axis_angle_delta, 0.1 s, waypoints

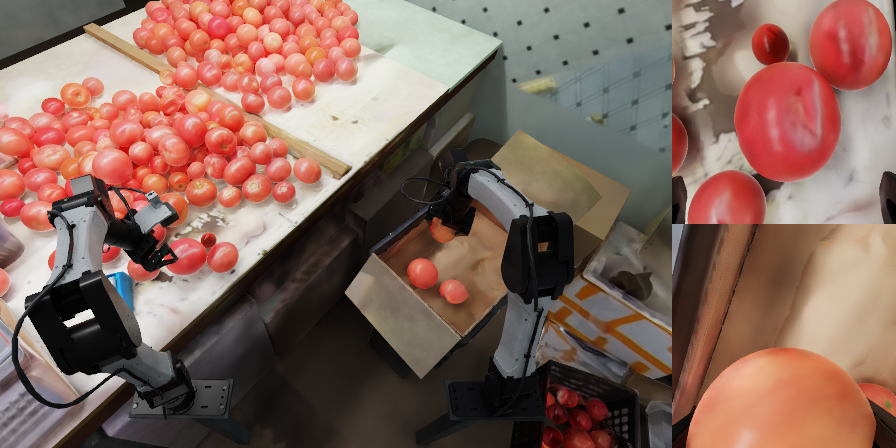R 413 -276 73, 12 0 -99, -41 -91 -5, 67. L 301 418 147, 33 -27 -90, -69 -72 -3, 97. Camera -165 27 923, 57 -2 -82, 0 -100 2

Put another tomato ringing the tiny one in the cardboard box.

right position: -1.2 -0.9 -0.5; rotation: -0.62 0.77 -0.17 3.9; gripper: 6.5
left position: -0.6 0.2 -0.9; rotation: -0.15 0.98 -0.12 3.2; gripper: 9.8
